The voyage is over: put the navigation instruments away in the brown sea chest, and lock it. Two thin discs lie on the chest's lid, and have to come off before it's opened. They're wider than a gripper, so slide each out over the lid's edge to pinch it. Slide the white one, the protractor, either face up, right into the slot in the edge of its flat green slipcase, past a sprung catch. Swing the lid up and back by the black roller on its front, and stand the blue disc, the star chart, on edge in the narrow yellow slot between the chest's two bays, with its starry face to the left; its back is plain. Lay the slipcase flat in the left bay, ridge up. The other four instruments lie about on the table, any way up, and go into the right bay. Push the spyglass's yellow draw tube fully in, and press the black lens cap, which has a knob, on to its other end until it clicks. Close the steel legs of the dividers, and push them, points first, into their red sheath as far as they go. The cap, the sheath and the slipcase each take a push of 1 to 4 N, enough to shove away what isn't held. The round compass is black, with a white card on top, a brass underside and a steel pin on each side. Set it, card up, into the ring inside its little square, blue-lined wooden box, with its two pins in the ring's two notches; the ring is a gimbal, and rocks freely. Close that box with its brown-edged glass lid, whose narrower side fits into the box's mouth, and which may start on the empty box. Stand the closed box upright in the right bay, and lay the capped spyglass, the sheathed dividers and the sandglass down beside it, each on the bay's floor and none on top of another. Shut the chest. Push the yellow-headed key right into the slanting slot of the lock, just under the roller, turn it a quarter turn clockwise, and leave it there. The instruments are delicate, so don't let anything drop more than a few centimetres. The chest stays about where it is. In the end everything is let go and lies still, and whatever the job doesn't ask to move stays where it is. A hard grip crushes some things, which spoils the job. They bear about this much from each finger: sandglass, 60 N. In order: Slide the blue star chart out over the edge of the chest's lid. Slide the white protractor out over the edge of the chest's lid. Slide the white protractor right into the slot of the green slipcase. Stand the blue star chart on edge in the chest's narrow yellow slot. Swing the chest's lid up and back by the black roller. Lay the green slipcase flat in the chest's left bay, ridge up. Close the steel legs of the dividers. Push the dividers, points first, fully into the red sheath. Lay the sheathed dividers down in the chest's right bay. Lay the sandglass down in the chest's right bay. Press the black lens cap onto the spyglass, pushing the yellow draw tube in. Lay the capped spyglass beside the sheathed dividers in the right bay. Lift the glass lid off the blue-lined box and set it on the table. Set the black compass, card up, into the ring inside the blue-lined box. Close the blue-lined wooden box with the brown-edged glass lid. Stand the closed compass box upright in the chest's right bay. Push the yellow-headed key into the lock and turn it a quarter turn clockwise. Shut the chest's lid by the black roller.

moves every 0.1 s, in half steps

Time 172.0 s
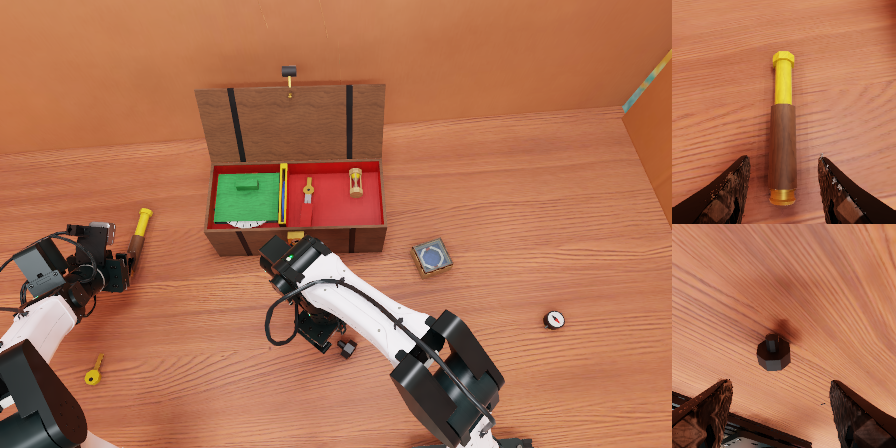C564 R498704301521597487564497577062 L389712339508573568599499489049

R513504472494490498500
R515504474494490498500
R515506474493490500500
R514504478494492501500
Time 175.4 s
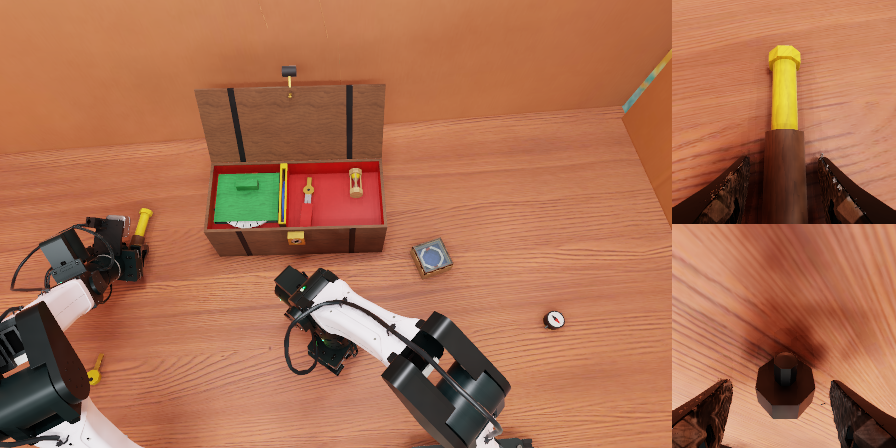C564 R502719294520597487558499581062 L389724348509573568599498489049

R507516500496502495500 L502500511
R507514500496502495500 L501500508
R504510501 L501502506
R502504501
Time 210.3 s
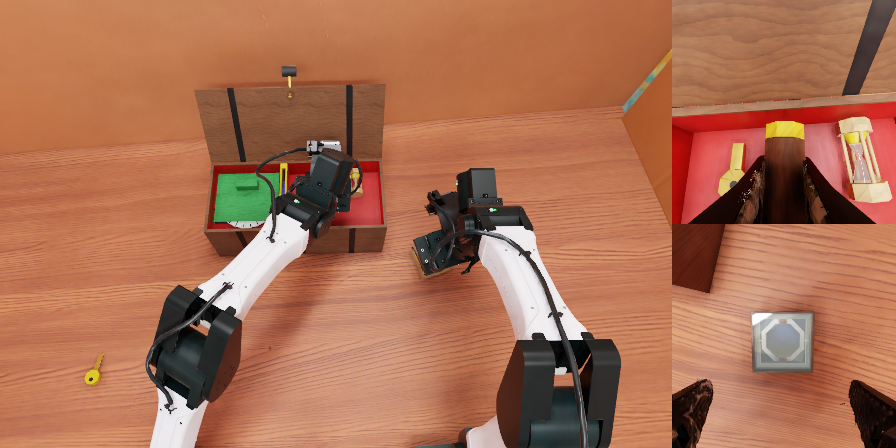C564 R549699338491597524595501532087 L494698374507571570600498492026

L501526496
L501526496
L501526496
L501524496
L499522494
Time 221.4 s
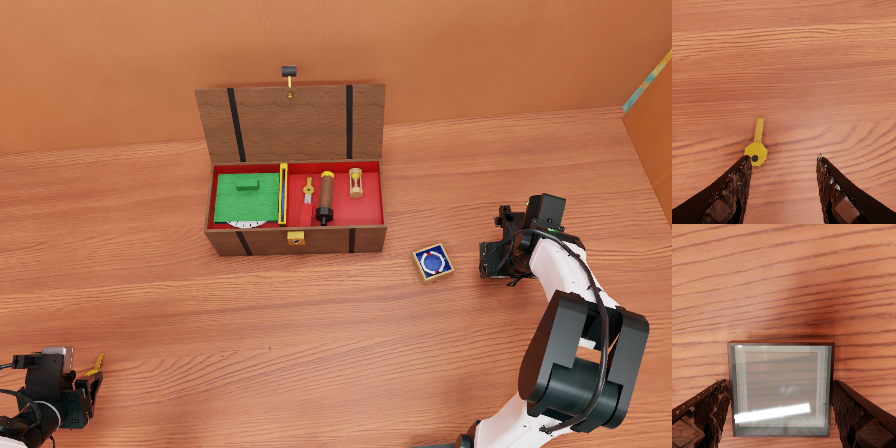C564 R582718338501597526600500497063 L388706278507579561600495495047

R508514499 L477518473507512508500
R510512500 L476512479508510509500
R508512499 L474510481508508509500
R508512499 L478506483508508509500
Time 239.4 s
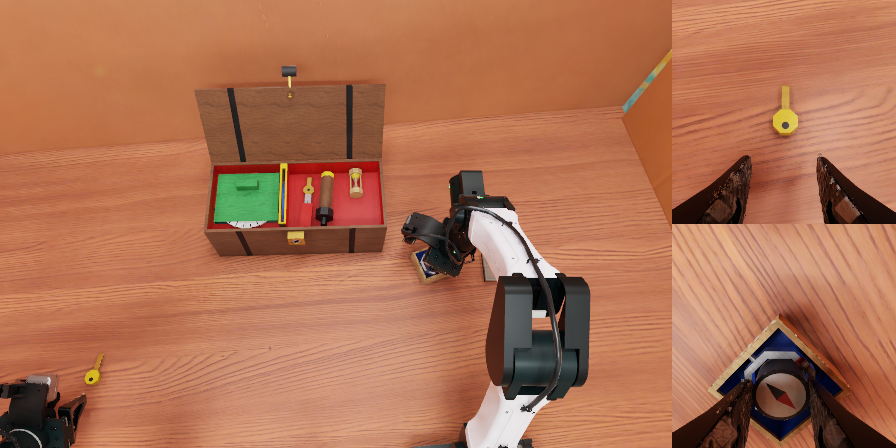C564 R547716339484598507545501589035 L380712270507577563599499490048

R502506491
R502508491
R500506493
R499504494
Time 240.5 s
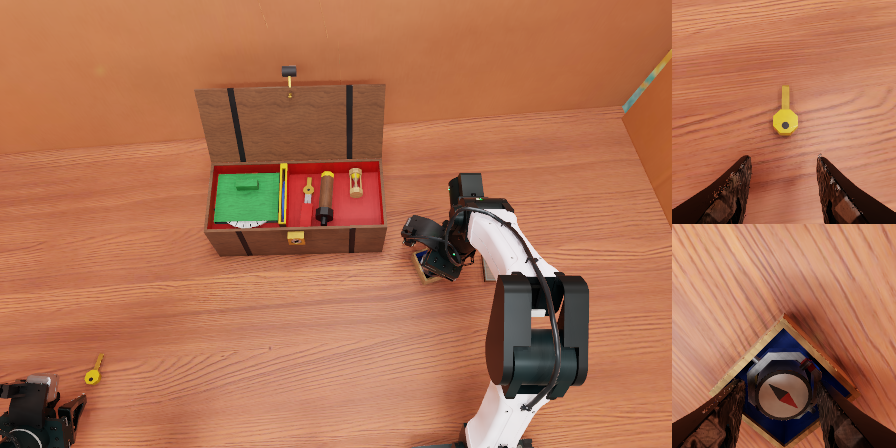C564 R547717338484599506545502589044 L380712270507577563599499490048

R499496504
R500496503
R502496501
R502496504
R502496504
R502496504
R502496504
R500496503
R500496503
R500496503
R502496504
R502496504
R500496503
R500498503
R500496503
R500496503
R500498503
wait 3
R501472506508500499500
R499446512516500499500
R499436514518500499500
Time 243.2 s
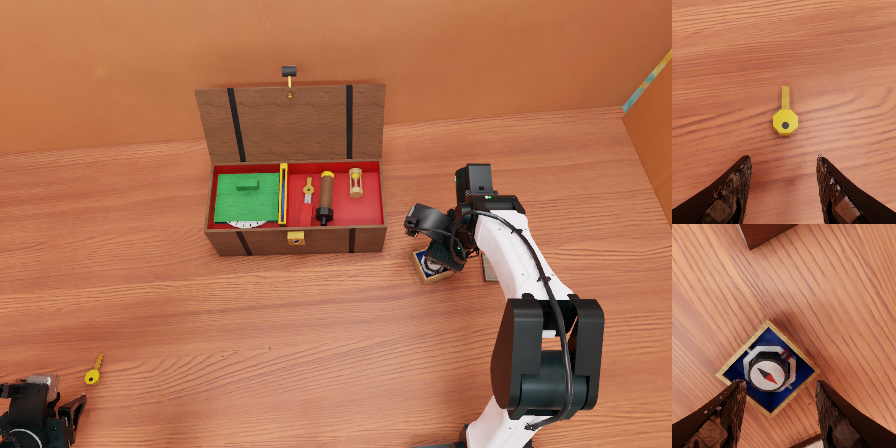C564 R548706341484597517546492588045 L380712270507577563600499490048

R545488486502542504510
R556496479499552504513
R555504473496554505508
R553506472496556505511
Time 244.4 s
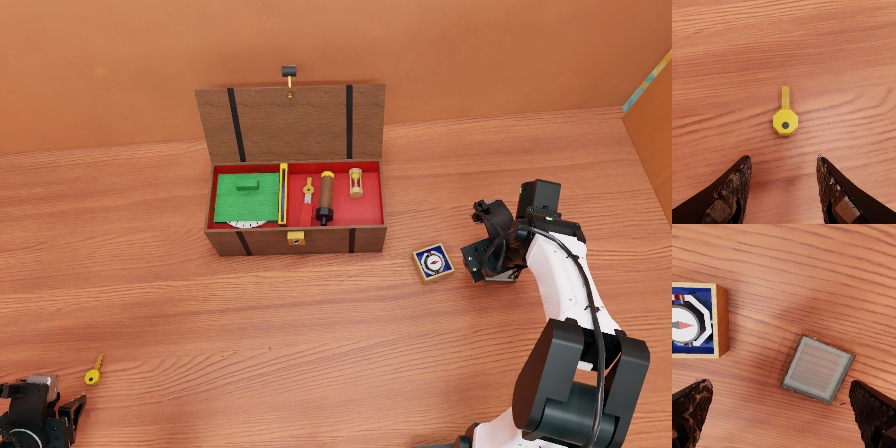C564 R573705337495596526595496531087 L380712270507577563600499490048

R543506475496550505500
R538506476496542505500
R524506481498530503500
R519506482499526502500
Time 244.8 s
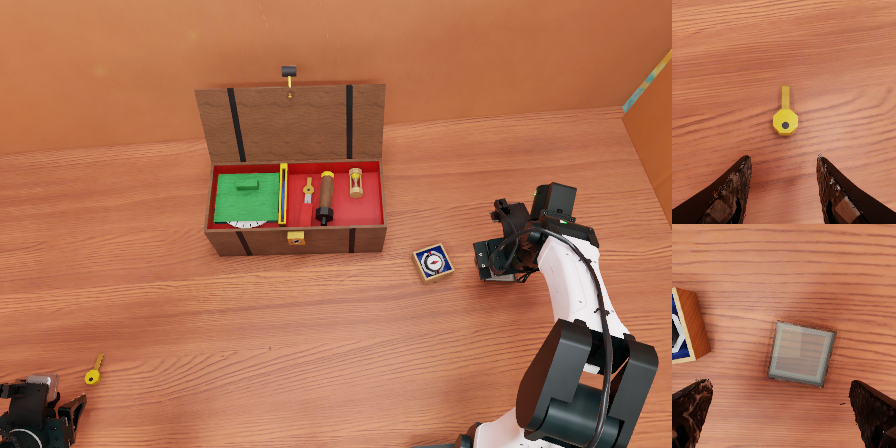C564 R579705336498597526599499514088 L380712270507577563600499490048

R517506480499524502500
R521506478499524502500
R523506479499524502500
R522504481499524502500
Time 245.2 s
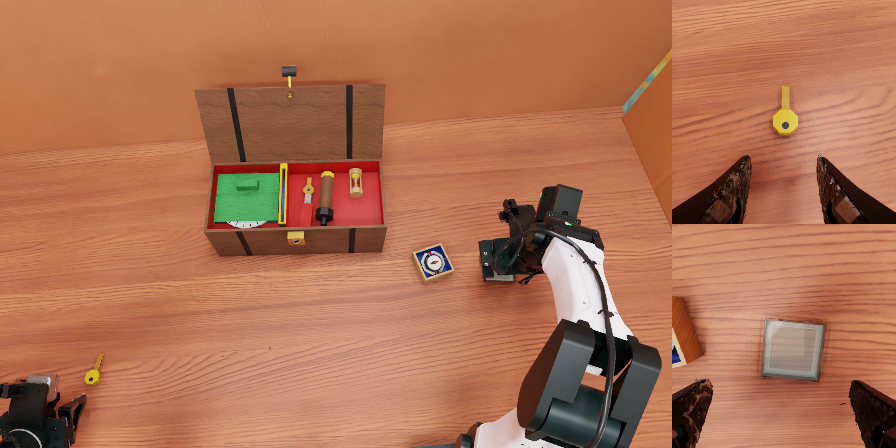C564 R581705335499597526600500505088 L380712270507577563600499490048

R519506482499522502500
R513506482499518502500
R509504484499512502500
R506506485497510500500
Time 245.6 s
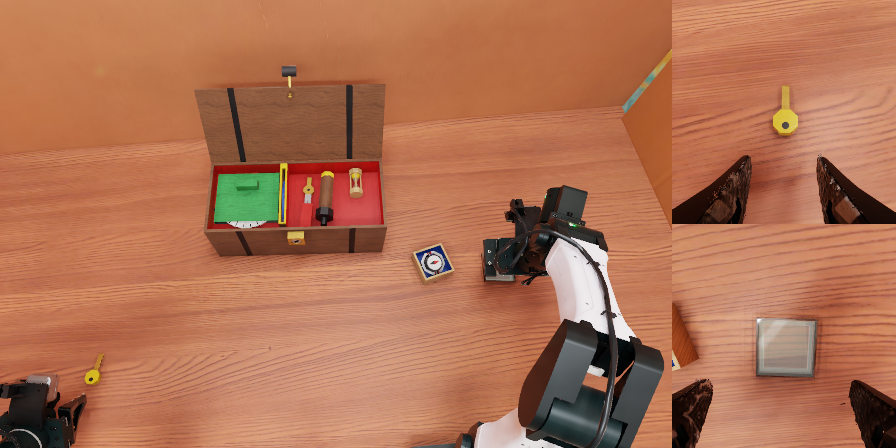C564 R583705334500597526600500499088 L380712270507577563600499490048

R504506485498508499500
R504504485498506499500
R504506485498506499500
R504504488
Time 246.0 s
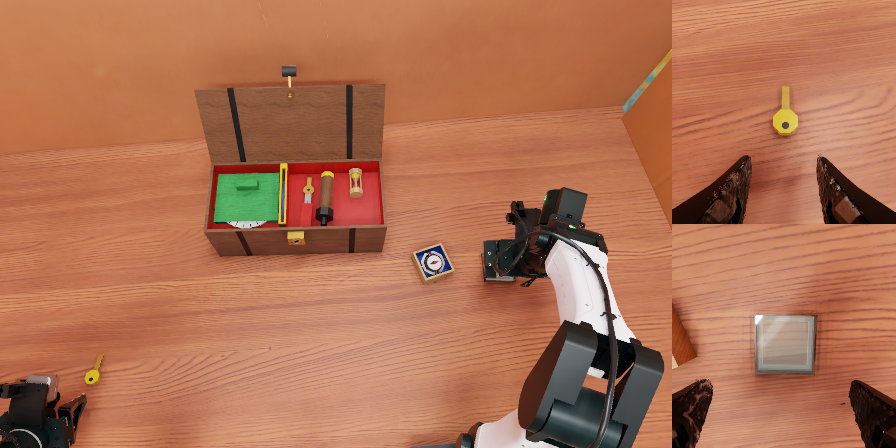C564 R583705333500597525600500497088 L380712270507577563600499490048

R503502492
R502500497
hold
hold
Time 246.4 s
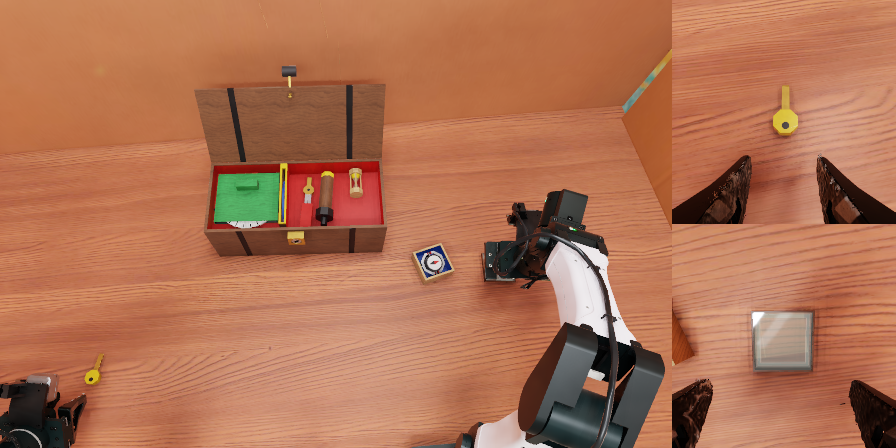C564 R583706333501597525600500496088 L380712270507577563600499490048

hold
R498524509
R498544516
R495558514
R490558503492498504500
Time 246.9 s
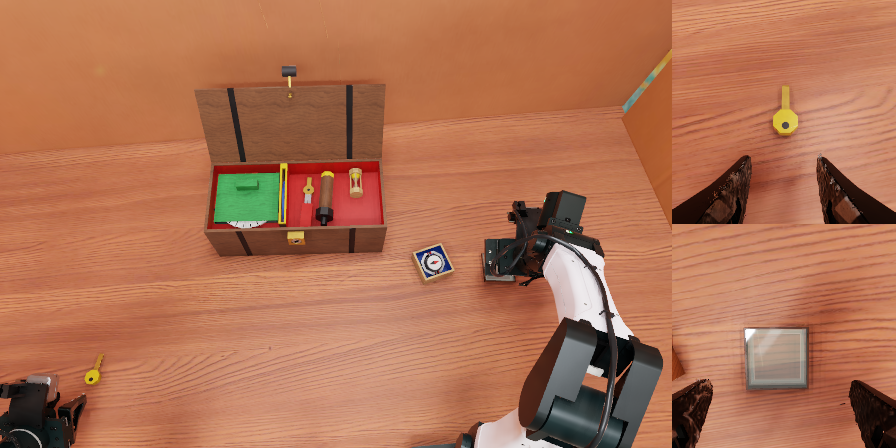C564 R585708336503595530600498495088 L380712270507577563600499490048

R491560498489498504500
R492552501492498504500
R492552504492498504500
R490552500489498504500
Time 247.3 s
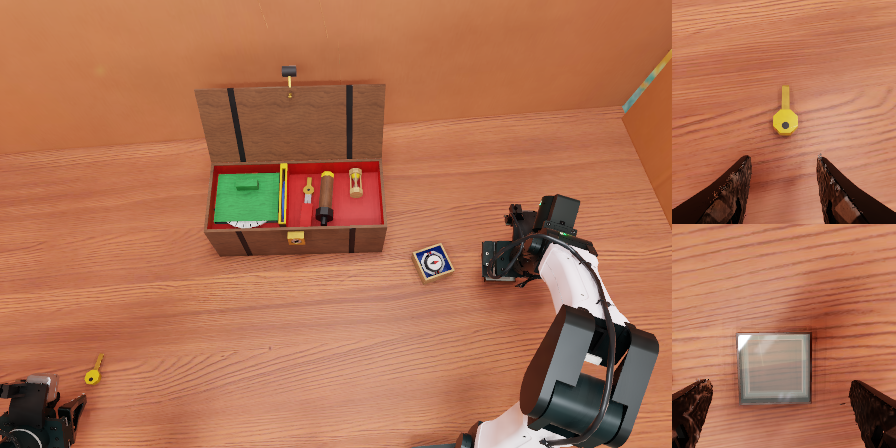C564 R585713337503596529600499495088 L380712270507577563600499490048

R490548500490498503500
R490544500492498504500
R489542502492498504500
R487544500492496504500
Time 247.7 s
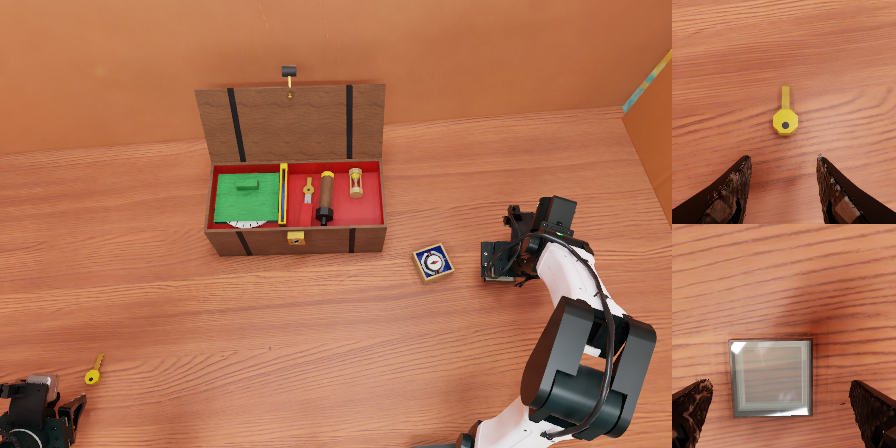C564 R586716338503596529600499494088 L380712270507577563600499490048

R487542498492496504500
R485536496492496504500
R486532495492496504500
R485530496492496504500
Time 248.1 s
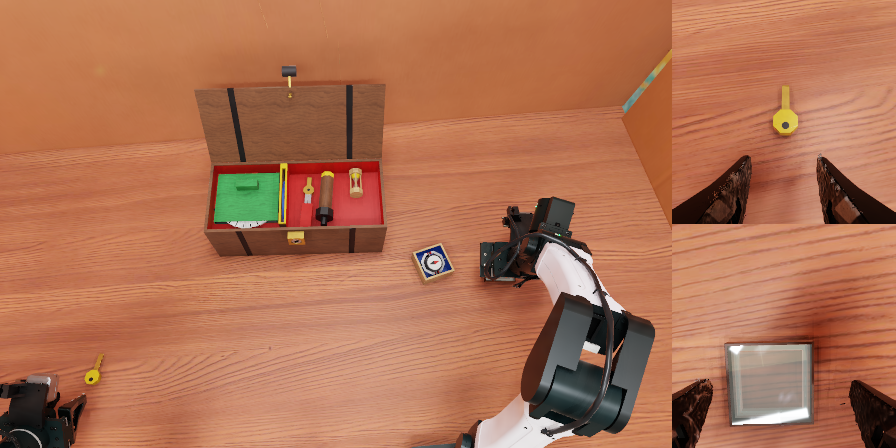C564 R586717338503596529600499494088 L380712270507577563600499490048

R485530496492496504500
R486530495492496504500
R486528495492496504500
R487522498493496502500
R490512500
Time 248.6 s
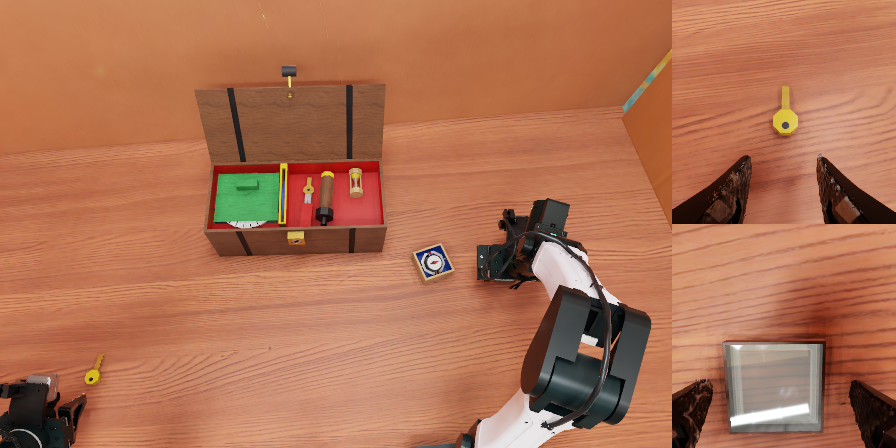C564 R584721337502596526600500495088 L380712270507577563600499490048

R494504501
hold
hold
hold
R500500500500500500460
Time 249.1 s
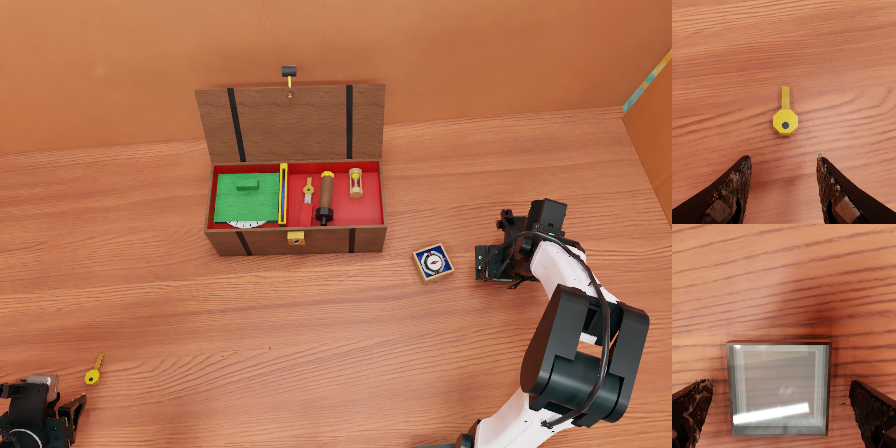C564 R584721337501597526600500496078 L380712270507577563600499490048

R500500500500500500460
R500500500500500500460
R500500500500500500460
R500498500500500500460
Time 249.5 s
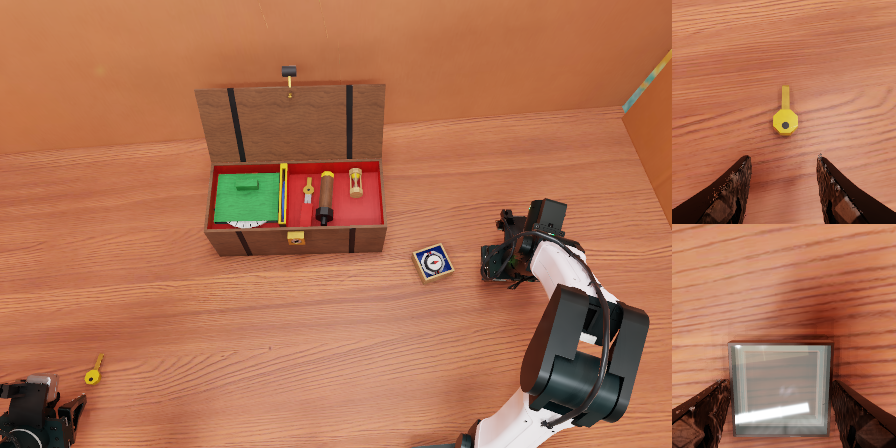C564 R584721337501597526600500496064 L380712270507577563600499490048

R500500500500500500460
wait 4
R500470503503500500490
R502440504
R490408510507496498490
R481380523516492495490
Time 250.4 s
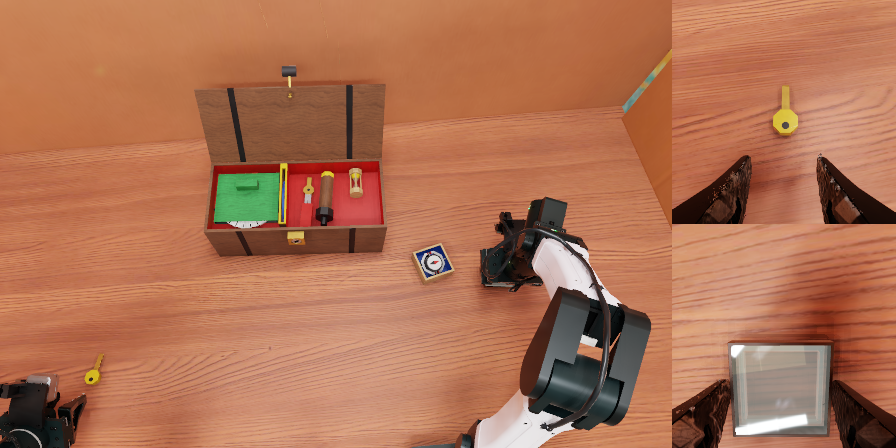C564 R582718334499598519600502497064 L380712270507577563600499490048

R449364535523482492490
R422364532524474495490
R411394526520472497490
R416420522518474499490
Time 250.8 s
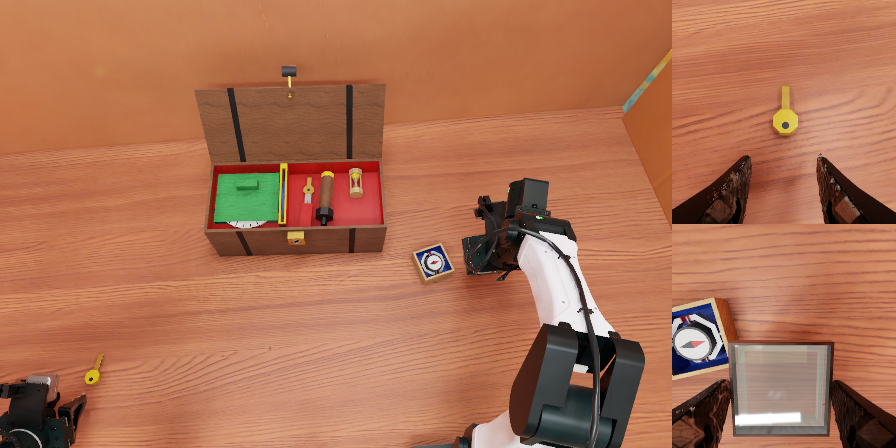C564 R570704336498597523600500509064 L380712270507577563600499490048

R427436518514476501490
R446444515514482501490
R454454518516486502490
R457460518516486502490
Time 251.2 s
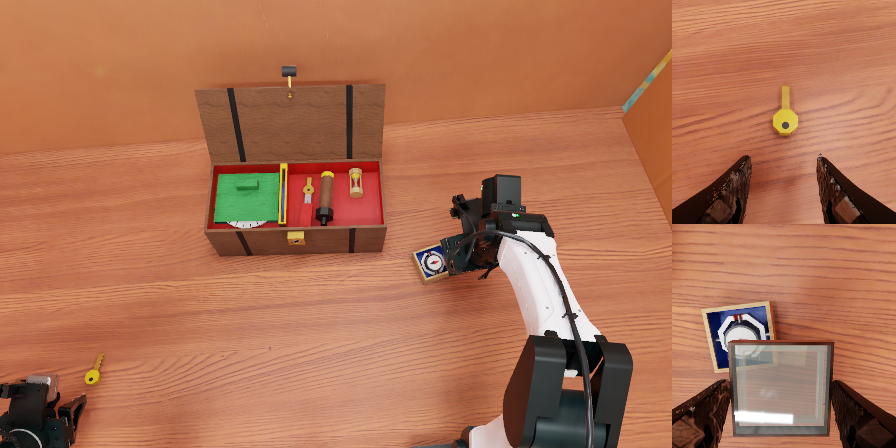C564 R559702336495597523598500521064 L380712270507577563600499490048

R457466518516488502490
R464470515515490504490
R470474510513492502490
R475476507510494503490
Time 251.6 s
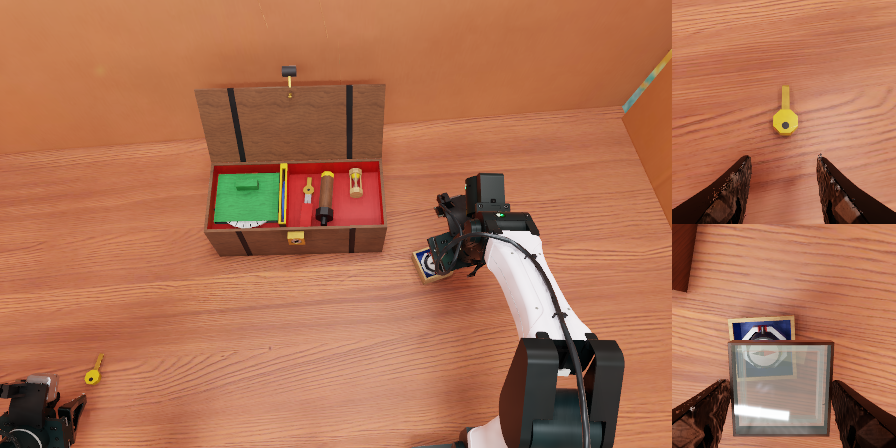C564 R553701338493597525596499527064 L380712270507577563600499490048

R478478503510494503490
R480480503509494504490
R480480503509494504490
R478480503509494504490
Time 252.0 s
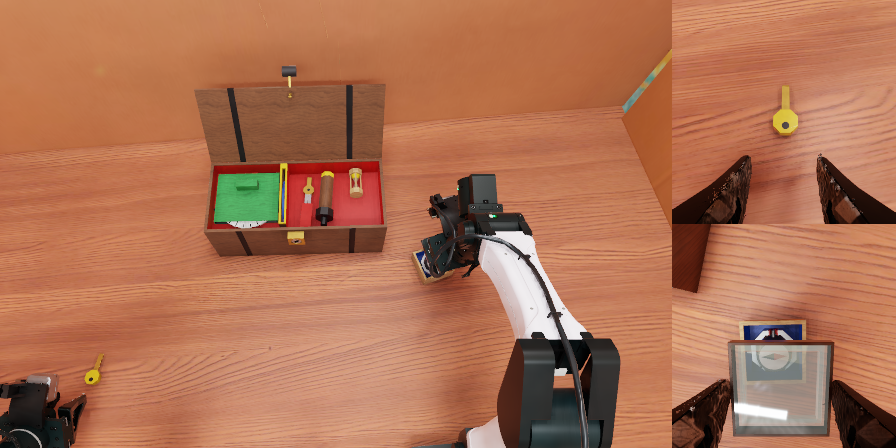C564 R550702338493596526595499530064 L380712270507577563600499490048

R480480503509496504490
R486480502508498503490
R493478502508498503490
R495478504509500504490
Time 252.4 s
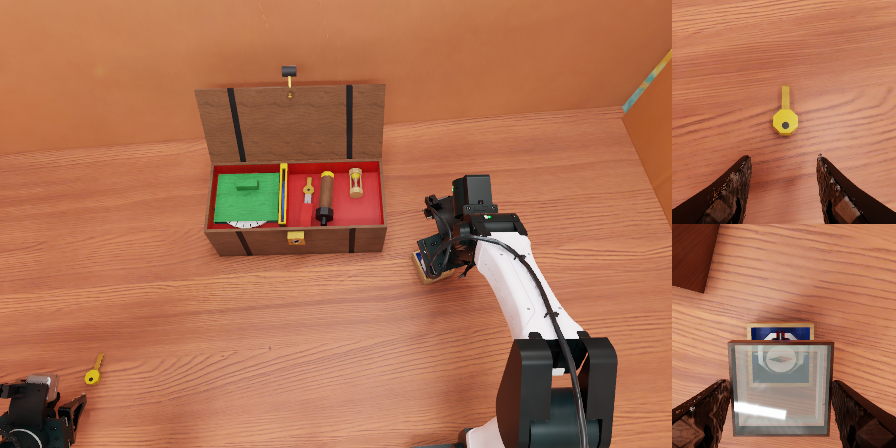C564 R549702338492596526595499532064 L380712270507577563600499490048

R496478502509500504490
R496478502508500503490
R496478502508500503490
R498484503506500502490
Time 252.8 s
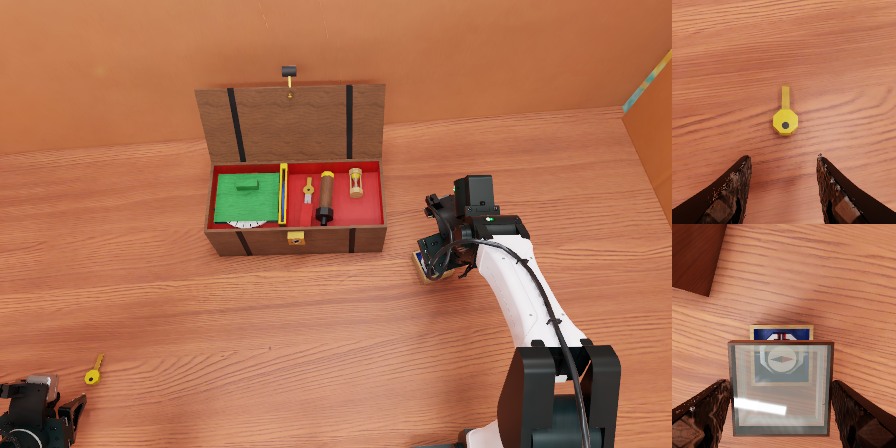C564 R549700338492596528595499532064 L380712270507577563600499490048

R499492502
hold
hold
hold
R500530507
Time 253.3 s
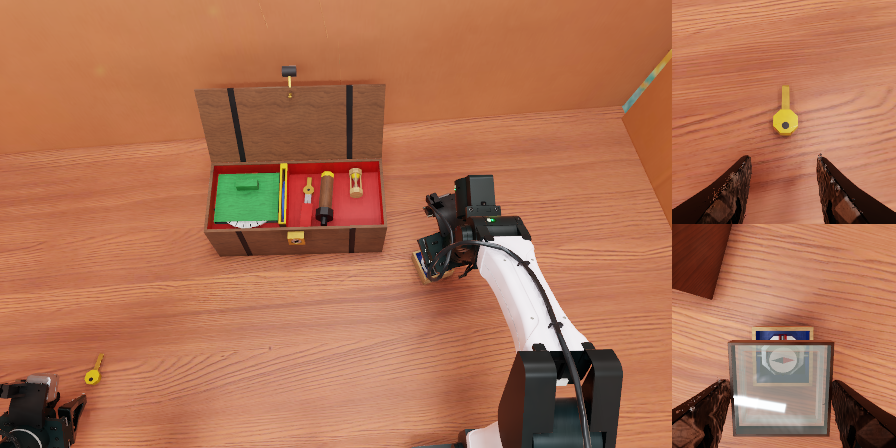C564 R548699338491595530595499532064 L380712270507577563600499490048

R499554512
R499556504
R500566497490500500490
R498566499490500500490
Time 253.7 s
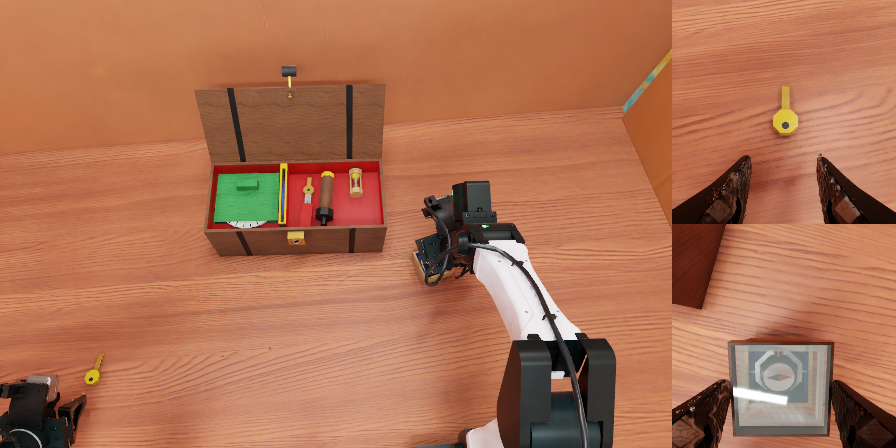C564 R548705341491594534595498532064 L380712270507577563600499490048

R499564502490500500490
R498554496488500499490
R499544494490500500490
R499540494492500501490
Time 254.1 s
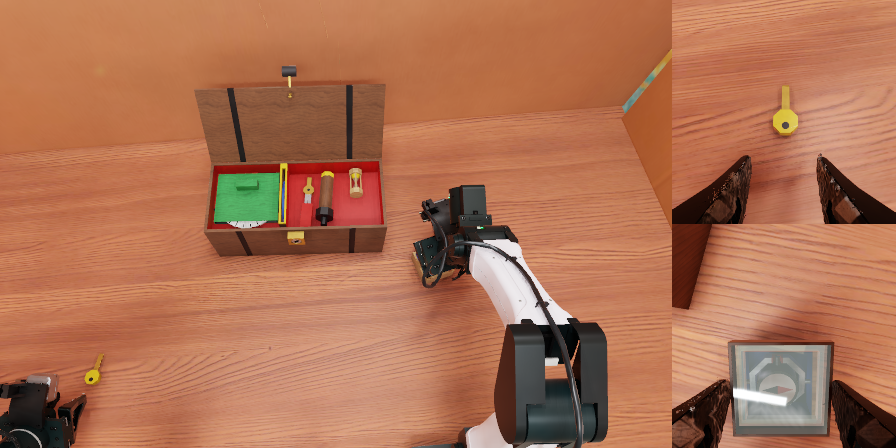C564 R548709341491594532595498532064 L380712270507577563600499490048

R498538493492500501490
R500540490490500500490
R500536483488500499490
R500530480487502498490
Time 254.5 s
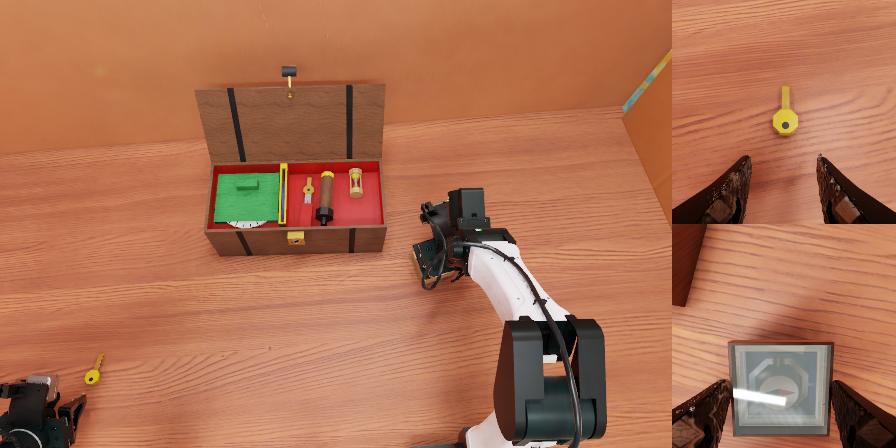C564 R548711341490594532595499532064 L380712270507577563600499490048

R500526483490502497490
R502524481490500497490
R502522477488500496490
R502518481490500497490
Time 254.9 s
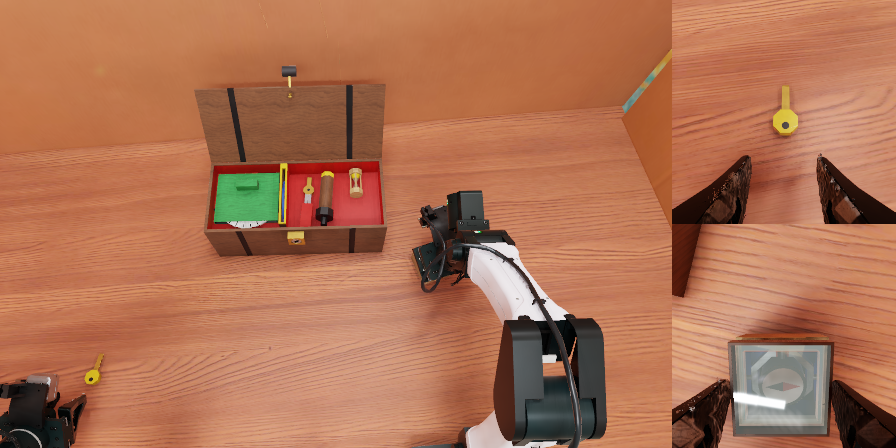C564 R548713339490595529595500532064 L380712270507577563600499490048

R502516487491500496490
R503514490492500497490
R502514491492500497490
R503512492495500496490
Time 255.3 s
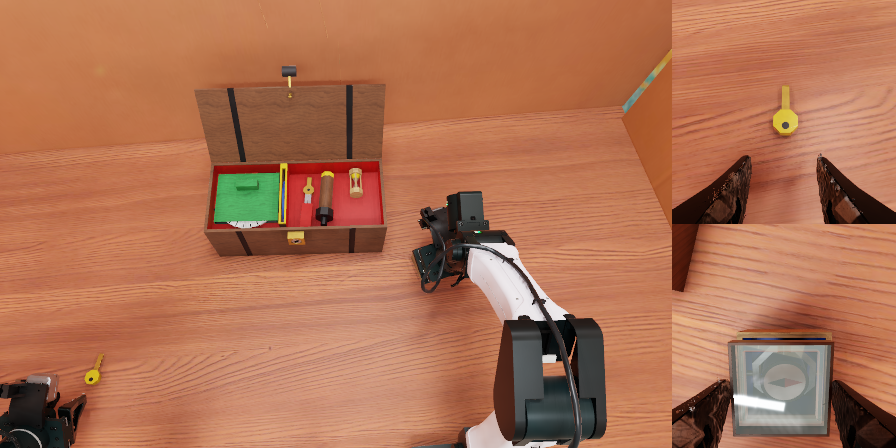C564 R548713338490595528595500532064 L380712270507577563600499490048

R502512494495500496490
R502512494
R502512494
R504512495
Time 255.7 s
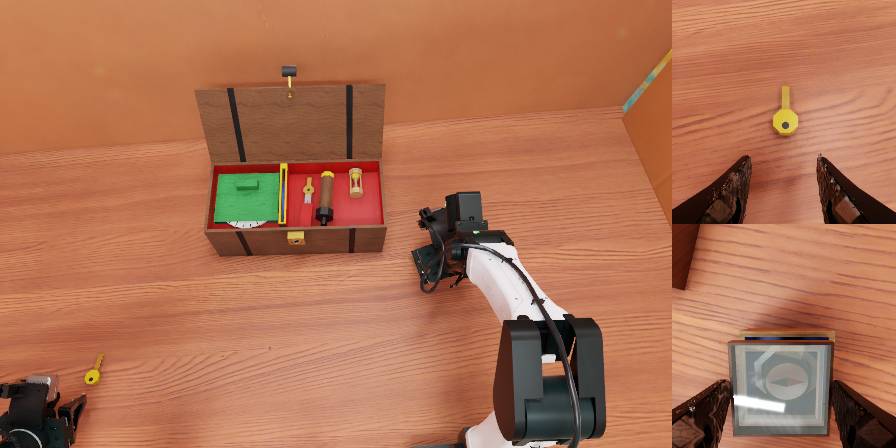C564 R548713338491596528595500532064 L380712270507577563600499490048

R504510495
R504510495
R504510495
R504510495
R504510495
R502496501501500498490
R501482506506500499490
R501476506507500500490
R501470508510500500490
R501462508510500500490
R501456508512500501490
R503422502509502502490
R504388501506502502490
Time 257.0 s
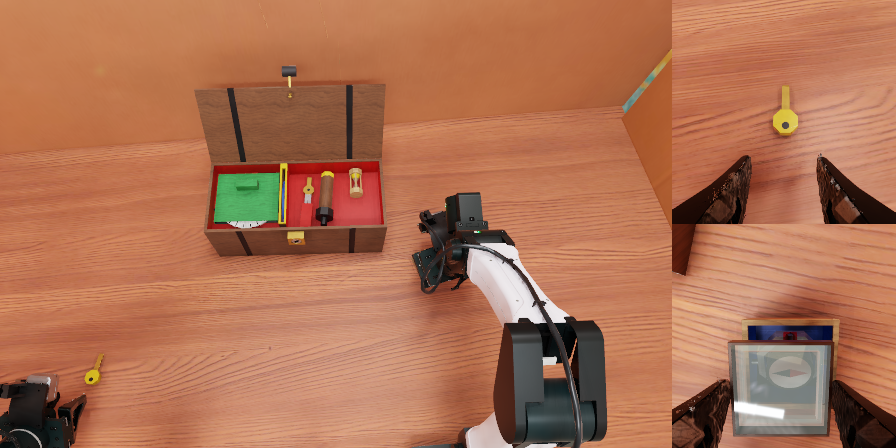C564 R548712334491597522595501532064 L380712270507577563600499490048

R504388518513502502490
R503410540523502502490
R501438533522500504490
R501452523518500503490
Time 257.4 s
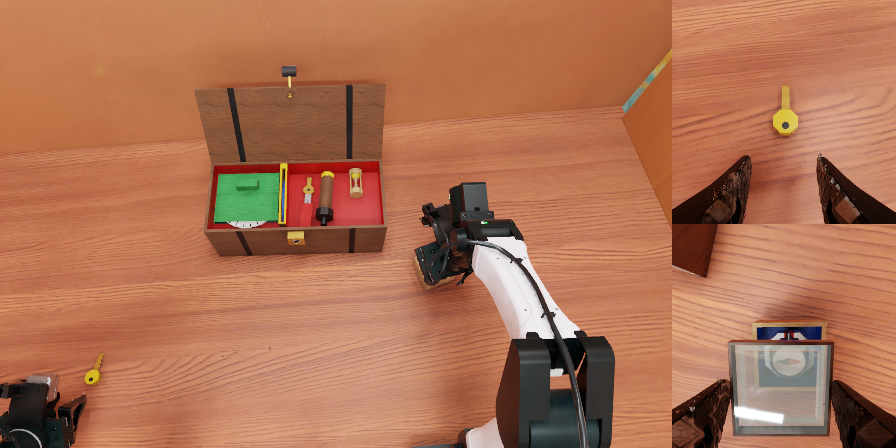C564 R548705334491597522595501532064 L380712270507577563600499490048

R501452523516500502490
R502452521516500502490
R502456521516500502490
R502468517512500501490
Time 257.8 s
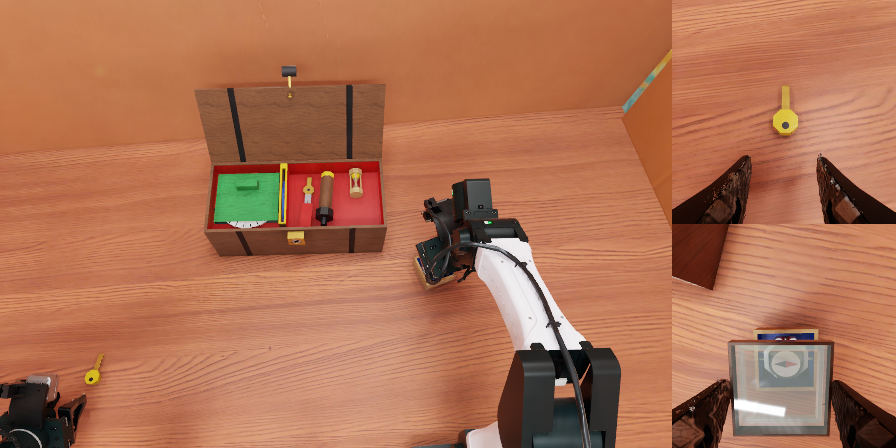C564 R548700336491596527595500532064 L380712270507577563600499490048

R503486510506500502490
R502498504
hold
hold
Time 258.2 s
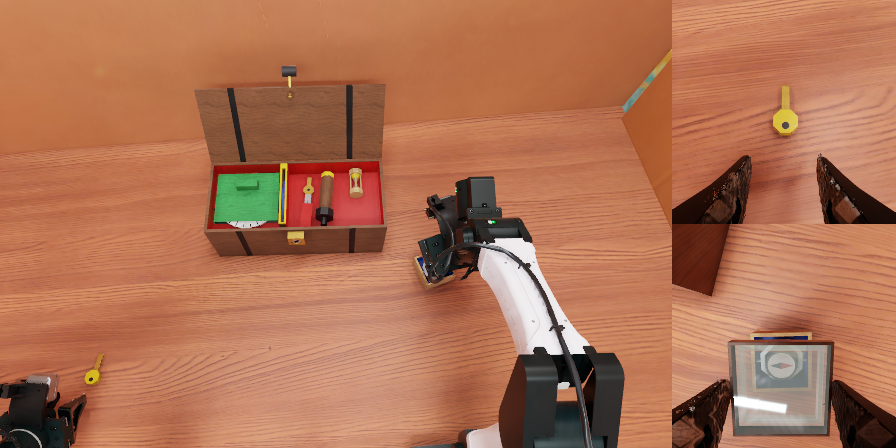C564 R549699337491595529595499531064 L380712270507577563600499490048

hold
hold
hold
hold
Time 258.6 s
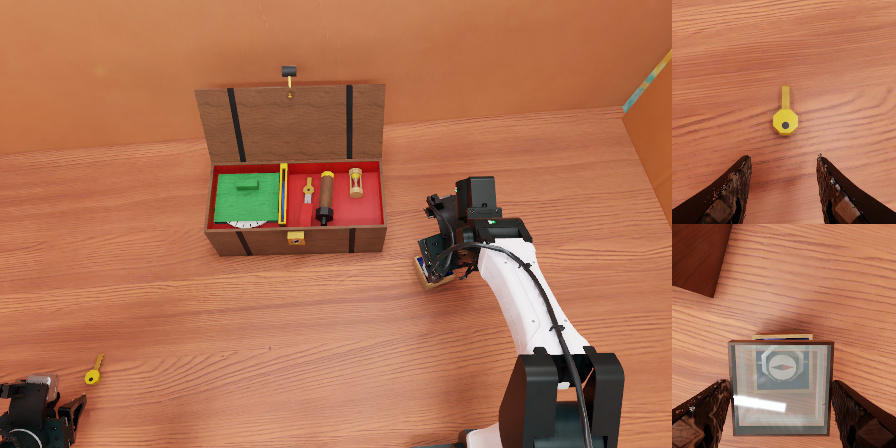C564 R548699337490595529595500531064 L380712270507577563600499490048

hold
hold
R502532501
R503556502
R503564490493498500490
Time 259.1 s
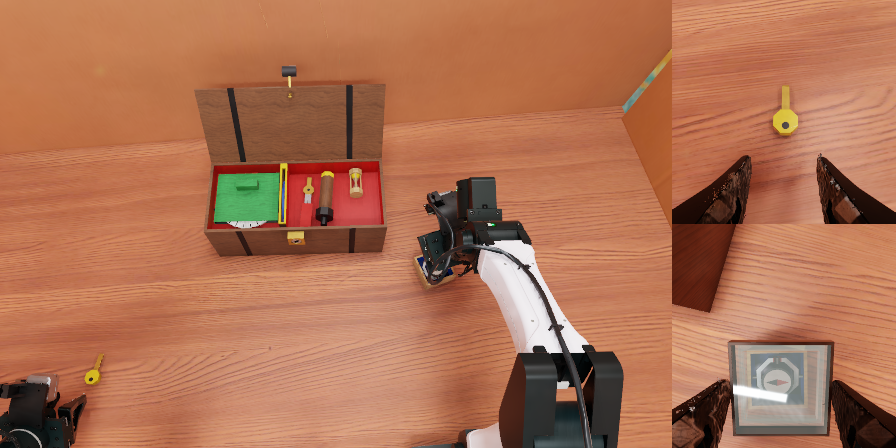C564 R549700340490593535595498532064 L380712270507577563600499490048

R501576478486498499490
R500576483486498499490
R500574483486498499490
R500562480486498499490
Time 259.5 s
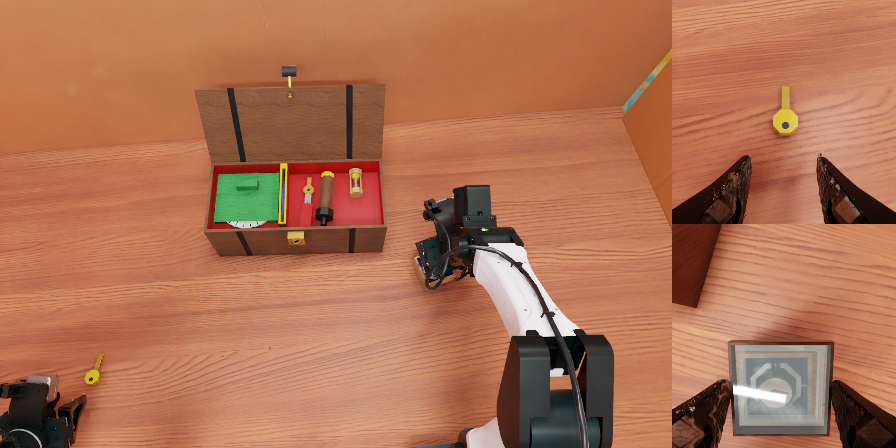C564 R549707340490594534594498533064 L380712270507577563600499490048

R500554480488500499490
R502548481488500499490
R499550477487500500490
R499550474486500499490
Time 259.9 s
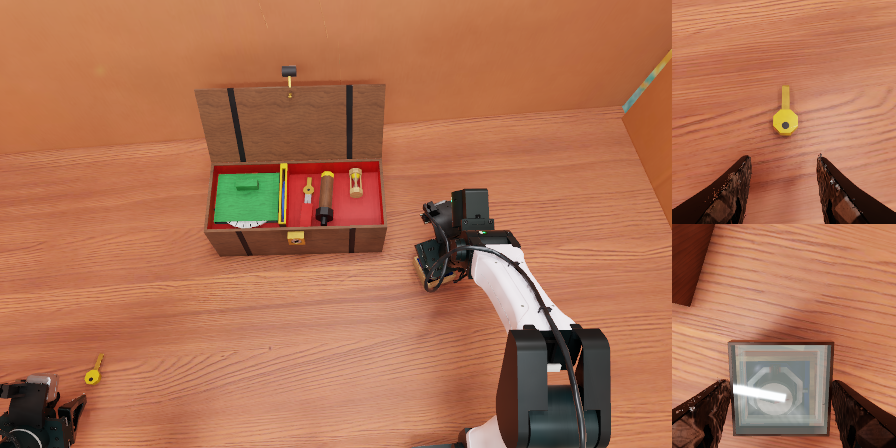C564 R549709340490594534594498533064 L380712270507577563600499490048

R498544469486500499490
R498538466484500498490
R499534464484500498490
R499530462484500498490
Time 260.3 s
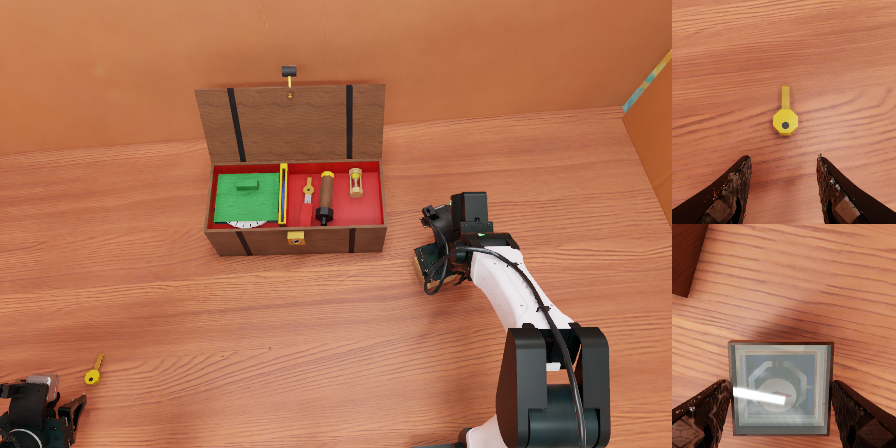C564 R549711339490594532594499533064 L380712270507577563600499490048

R499530464485500496490
R499526472488500496490
R499522477490500497490
R499522477490500497490
R499522477490500497490
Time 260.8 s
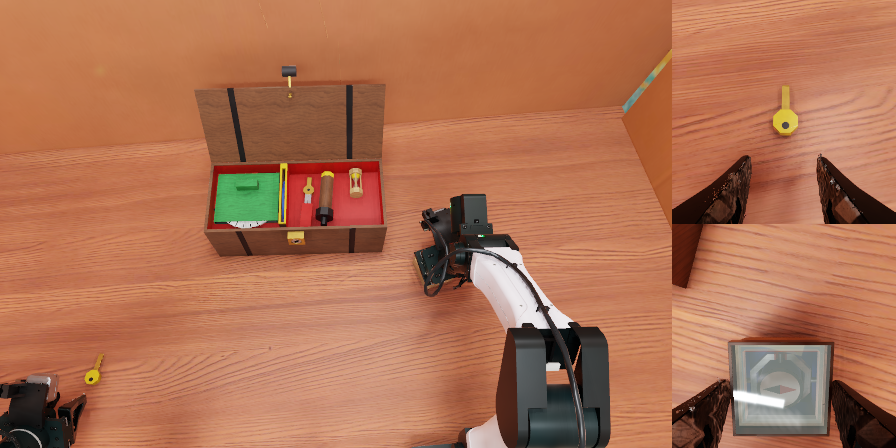C564 R549712337490595530594500533064 L380712270507577563600499490048

R498522479490500497490
R500518483492500497490
R501514488494500498490
R500512493
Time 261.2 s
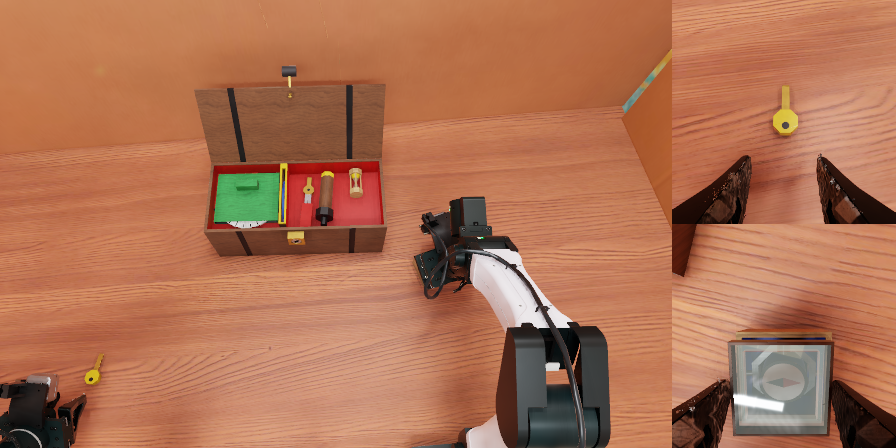C564 R549713335490596528594500533064 L380712270507577563600499490048

R499510494
R499510494
R499510494
R499510494
R499508494
R501508496
R502494501503500500490
R504480505507502500490
R504476505507502500490
R505470506510502500490
R504464508510502500490
R504456508512502501490
R503422502509500502490
R502386501508500503490
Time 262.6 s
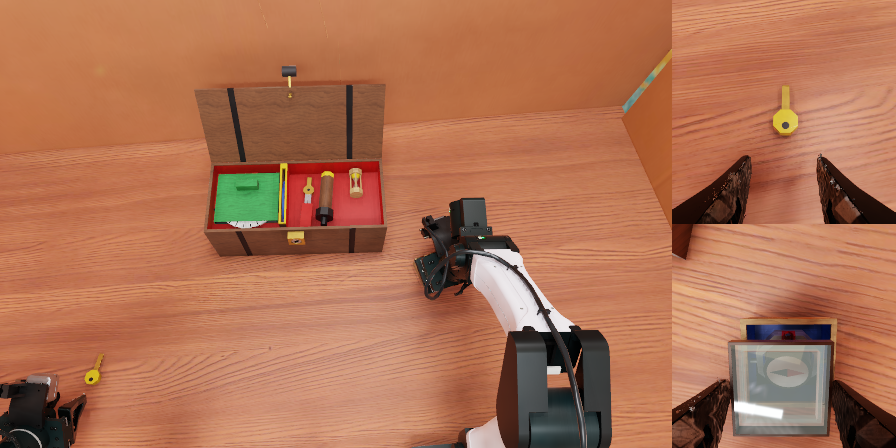C564 R549711331491597521594502533064 L380712270507577563600499490048

R501390518515500504490
R501412543526500502490
R500438537523500502490
R501450528519500502490
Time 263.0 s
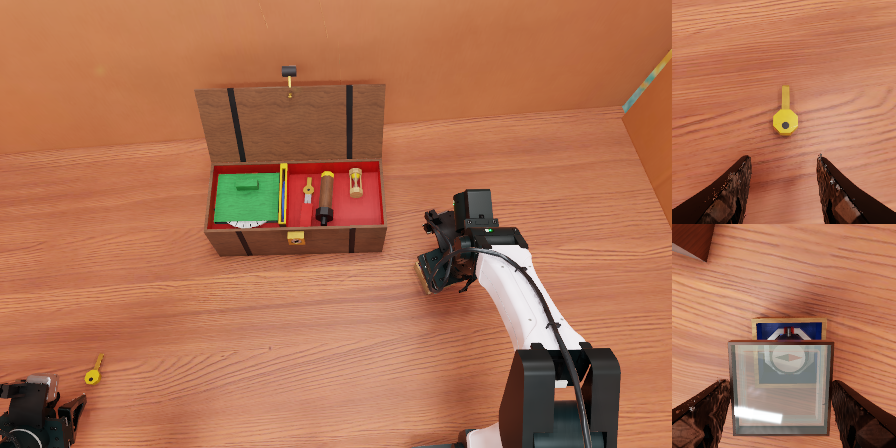C564 R549705331491597522594502533064 L380712270507577563600499490048

R501452528519500502490
R501452528519500502490
R501456526516500502490
R501468518512500501490
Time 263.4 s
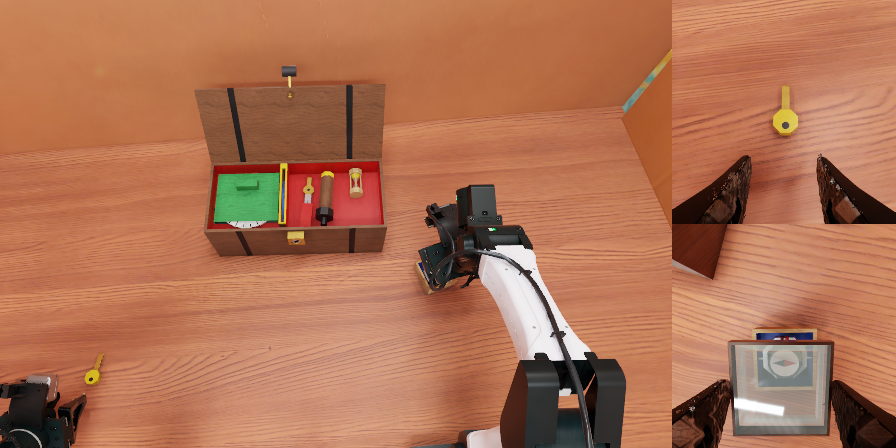C564 R549701333491596527594500533064 L380712270507577563600499490048

R501484508
hold
hold
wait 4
R500530503
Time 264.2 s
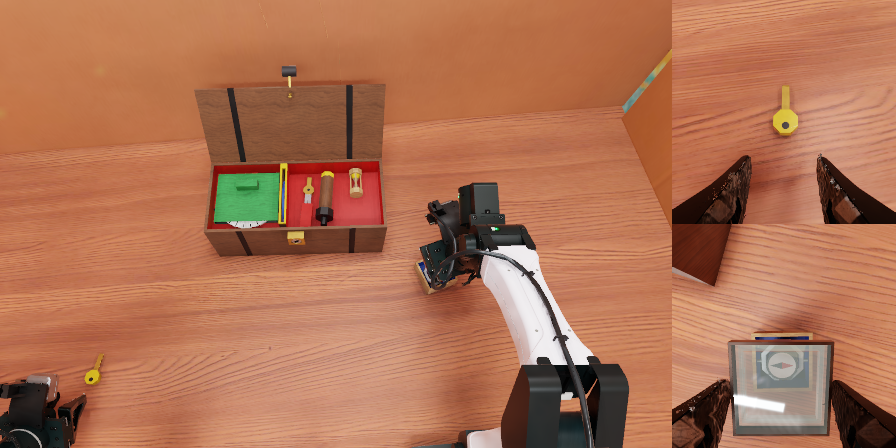C564 R549699335490595530594499533064 L380712270507577563600499490048

R501554506
R501562496
R501582476484498501490
R501586476484498501490
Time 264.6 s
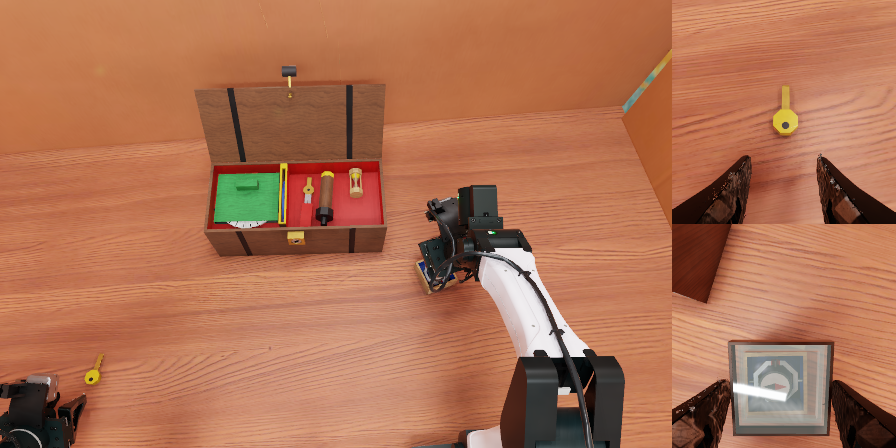C564 R549701338490593535594497533064 L380712270507577563600499490048

R501584476484498501490
R500572473483498500490
R500560473486498499490
R501556476487500500490
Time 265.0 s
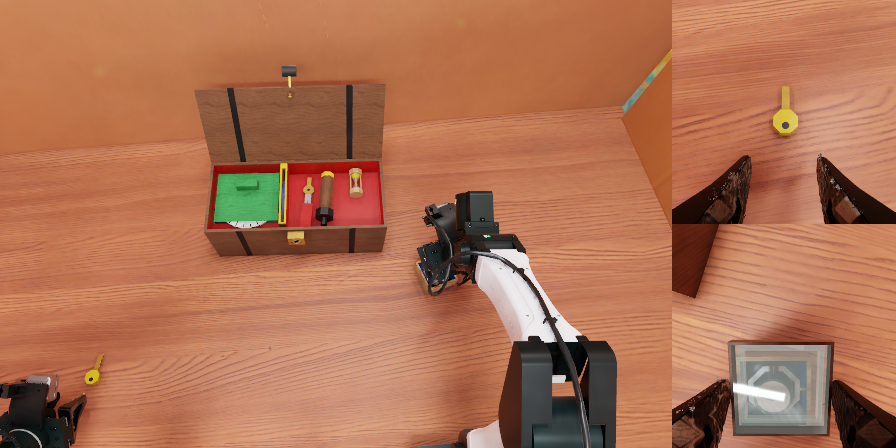C564 R549707339490593535594498534064 L380712270507577563600499490048

R500556473486500499490
R498558469484500501490
R497552463483500500490
R497546460481498498490
